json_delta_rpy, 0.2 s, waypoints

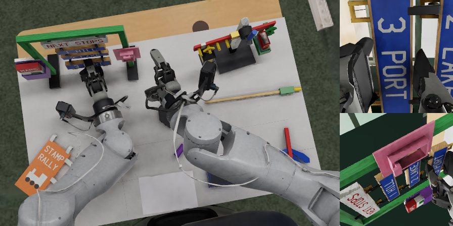R 511 19 184, 84 30 -45, -50 12 -86, 115. L 579 187 78, 98 20 -9, 10 -3 99, 30. Camera 225 27 1186, 17 -3 -99, -17 -98 0

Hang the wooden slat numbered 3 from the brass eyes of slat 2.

{"right": {"position": {"x": 0.1, "y": 0.1, "z": 0.1}, "rotation": {"roll": 0.0, "pitch": 0.0, "yaw": -0.1}}, "left": {"position": {"x": 0.4, "y": -2.7, "z": 0.4}, "rotation": {"roll": -0.1, "pitch": -0.1, "yaw": -0.1}, "grip": 0.07}}
